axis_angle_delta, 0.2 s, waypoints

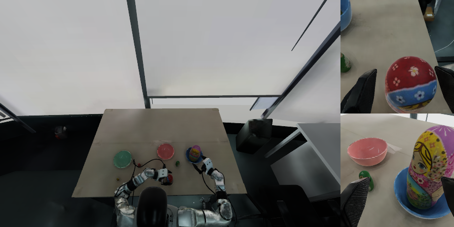R 327 -256 145, 76 58 -27, 60 -80 -1, 80. L 226 -70 96, -2 -87 -49, -100 2 1, 65. Camera -46 -45 1077, 65 -2 -76, -1 -100 2

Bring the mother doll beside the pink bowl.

right position: 2.0 -2.6 0.9; rotation: 0.12 -0.05 -0.99 7.4; gripper: 8.1
left position: 0.0 0.1 -0.3; rotation: 0.80 0.57 0.18 0.6; gripper: 6.8
